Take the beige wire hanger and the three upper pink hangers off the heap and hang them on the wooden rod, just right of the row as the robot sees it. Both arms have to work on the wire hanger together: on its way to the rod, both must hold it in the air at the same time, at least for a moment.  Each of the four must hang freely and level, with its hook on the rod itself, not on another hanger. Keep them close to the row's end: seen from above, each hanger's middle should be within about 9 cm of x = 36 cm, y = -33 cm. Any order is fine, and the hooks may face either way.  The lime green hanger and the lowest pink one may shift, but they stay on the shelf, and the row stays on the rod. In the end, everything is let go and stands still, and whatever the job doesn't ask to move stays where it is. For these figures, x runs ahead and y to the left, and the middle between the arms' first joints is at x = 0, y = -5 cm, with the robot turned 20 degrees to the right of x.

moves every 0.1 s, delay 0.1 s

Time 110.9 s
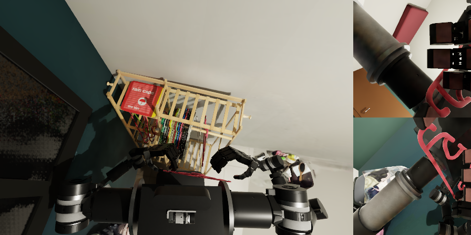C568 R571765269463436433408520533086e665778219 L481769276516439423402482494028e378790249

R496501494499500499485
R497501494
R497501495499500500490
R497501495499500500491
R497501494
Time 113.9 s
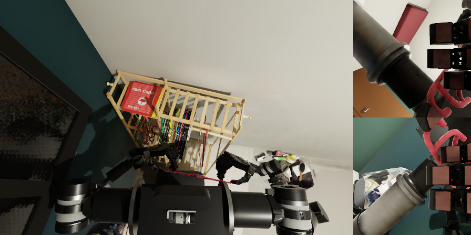C568 R567766262463435434407521532028e665777214 L481768276516439423402482494028e378790249

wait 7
L500500500500500500508
L500500500500500500508
L500501500500500500508
L499501500500500500508
L499500501500500500509
L499500501500500500508
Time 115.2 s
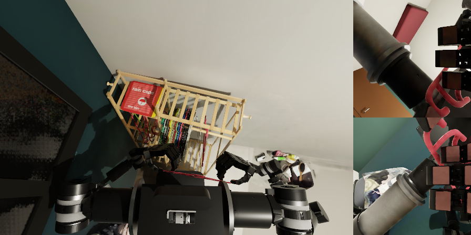C568 R567766262463435434408521532028e664777214 L481769276516439423402482494048e378790249

L498500501500500500510
L498500501500500500508
L498500503500500500507
L499500504500500500505
R501501500 L499500506
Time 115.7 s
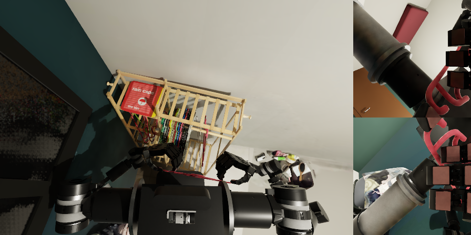C568 R567766262463435434408521532028e665777214 L480769277516439423402482494062e377790250

R502502499500501499500 L499500508
R505506497499502497500 L501499510502498499500
R509511495499502495500 L502499510502497499500
R513517493499504492500 L503498511504495497506
R517520491498505490500 L505498512506492495506
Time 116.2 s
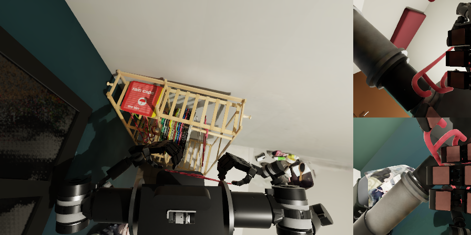C568 R570770260455438436411528536028e669772209 L481768282518442421402485488066e380790252

R521524487497506488500 L507497513507490494505
R523528485497507487500 L508496513508489493505
R524528483496509488500 L507496512508489493506
R523526482496510489500 L507497512508489493505
R521524480495511491500 L506497511508489494506
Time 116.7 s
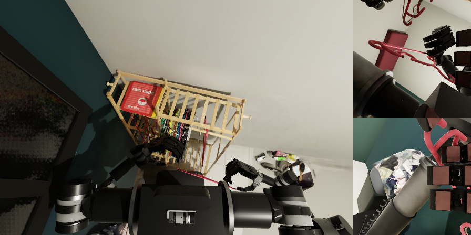C568 R580783253435446447424547545028e678758196 L485767288527450418405499469076e385791249

R520522479495512492500 L505497510507489495506
R519520478494513494500 L501498508506489496506
R518519477494514495500 L499500506506489497505
R517519476494515496500 L496501503505488499505
R517518476494515496500 L494501501504488500500
